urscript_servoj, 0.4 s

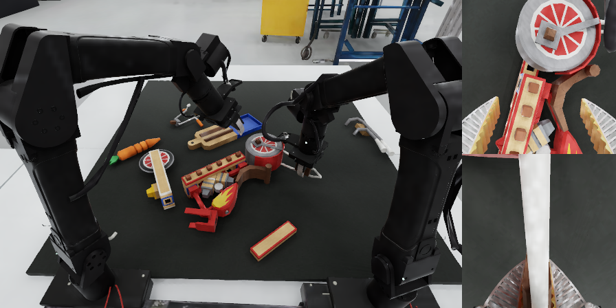R joints 20 107 70 -50 2 -34, 322 -182 61, 6 -2 -100, 79 -62 6, 13. L joints -32 99 84 -46 13 2, 346 27 191, 27 -44 -86, -64 -75 18, 60. Camera -195 -3 566, 75 4 -66, 4 -100 -1
servoj([0.3501, 1.8594, 1.2220, -0.8779, 0.0325, -0.5874]) # right
rq_move(219) # right
servoj([-0.5651, 1.7325, 1.4730, -0.8007, 0.2238, 0.0402]) # left
rq_move(85) # left

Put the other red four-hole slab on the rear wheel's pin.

servoj([0.3645, 1.8602, 1.2079, -0.8519, 0.0270, -0.5818]) # right
rq_move(255) # right
